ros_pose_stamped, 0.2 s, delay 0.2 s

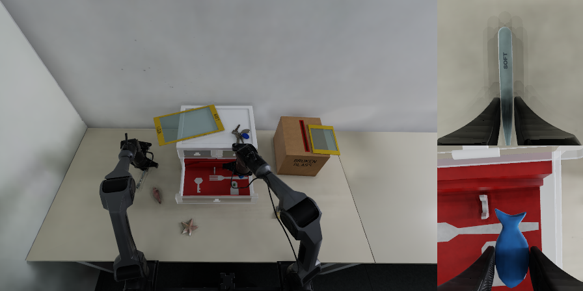R 374 -97 167, 21 -3 -98, -7 -100 1, 29. L 460 364 36, 8 -1 -100, -20 -98 0, 11. Camera -100 12 1055, 57 -1 -82, 1 -100 2
right_pose: {position: {x: 0.3736, y: -0.0974, z: 0.1673}, orientation: {x: 0.994, y: -0.036, z: 0.106, w: 0.010}}
right_gripper: {position: 0.0286}
left_pose: {position: {x: 0.4600, y: 0.3642, z: 0.0359}, orientation: {x: 0.994, y: -0.101, z: 0.039, w: 0.003}}
left_gripper: {position: 0.0110}

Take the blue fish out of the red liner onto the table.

right_pose: {position: {x: 0.3453, y: -0.0983, z: 0.1705}, orientation: {x: 0.993, y: -0.016, z: 0.115, w: 0.003}}
right_gripper: {position: 0.0002}
left_gripper: {position: 0.0000}
